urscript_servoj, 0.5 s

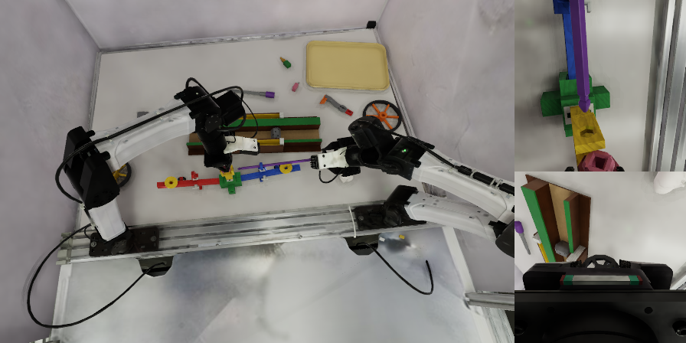R joints 41 51 30 -32 -9 -56, 171 -217 114, 34 51 -79, -90 -5 -42, 46. L joints -56 110 95 -76 16 34, 163 77 142, -23 -13 -96, -97 1 23, 23. Camera -145 5 885, 36 -2 -93, -9 -100 -2
servoj([0.7156, 0.8922, 0.5216, -0.5522, -0.1567, -0.9744]) # right
rq_move(131) # right
servoj([-0.9858, 1.9229, 1.6645, -1.3314, 0.2740, 0.5862]) # left
rq_move(194) # left

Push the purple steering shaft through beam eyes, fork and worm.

servoj([0.7105, 0.8919, 0.5224, -0.5538, -0.1597, -0.9763]) # right
rq_move(253) # right
servoj([-0.9176, 1.7853, 1.4674, -1.1312, 0.4180, 0.6596]) # left
rq_move(207) # left
